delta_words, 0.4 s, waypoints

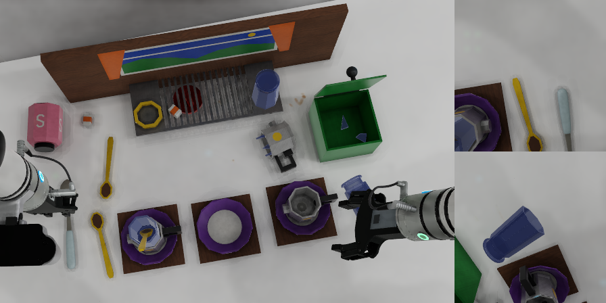R 170 808 133, -41 91 8, -21 -1 -98, 58. L -258 848 164, -1 100 1, -100 -1 -3, 20. Camera 929, 0 96 29, 100 0 0

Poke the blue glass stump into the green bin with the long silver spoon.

R right 0 close 1 L left 5 down 57 away 1 tipnear 1 ccw 6 tipright 1 open 1
